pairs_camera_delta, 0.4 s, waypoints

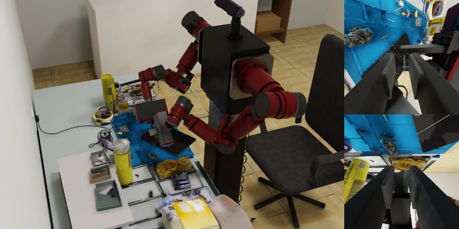R -74 82 1929, 25 96 -15, 94 -20 28, 19. L -65 86 1895, -25 21 95, -24 -96 15, 19. Camera 1276, 0 -83 -56

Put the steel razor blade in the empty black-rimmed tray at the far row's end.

R: position x=+0 y=+0 z=+0 grip=-4 | L: position x=+0 y=+1 z=+3 rotation rx=+0.0 ry=+0.3 rz=-0.1 grip=-5
